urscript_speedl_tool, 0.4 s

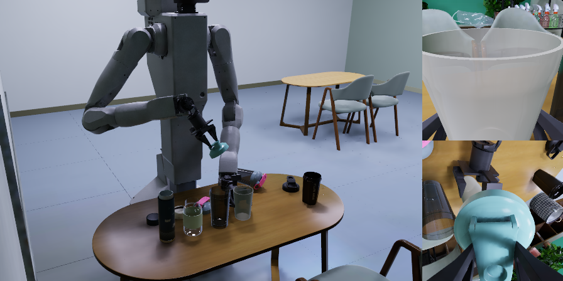R 9 609 1635, 57 81 -13, 73 -44 52, 38. L 139 863 1538, 28 1 -96, -96 1 -28, 78. Base. Head 0 64. Camera 932, 0 34 94, 100 0 0

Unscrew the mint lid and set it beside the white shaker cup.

speedl(in_tool([0.000, 0.007, 0.030, 0.26, 0.13, 0.03]), a=5) # right
rq_move(255) # right
speedl(in_tool([-0.009, -0.013, 0.005, 0.00, 0.01, 0.01]), a=5) # left
rq_move(133) # left
set_base([0.000, 0.000, 0.000])
set_head([0.00, 0.00])
